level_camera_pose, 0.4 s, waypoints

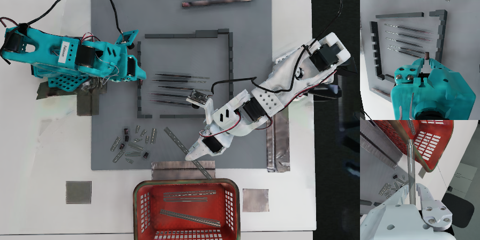R 4 734 -58, -67 55 -51, -32 -82 -47, 9. L -88 807 99, 50 86 -11, -86 50 -5, 7. Camera 865, -2 100 1, 100 2 0
R501683235433555449468418453009 L478702275550586489414550495007

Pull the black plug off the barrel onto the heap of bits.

R507685205458568440490431429000 L474703245523593472404527511000
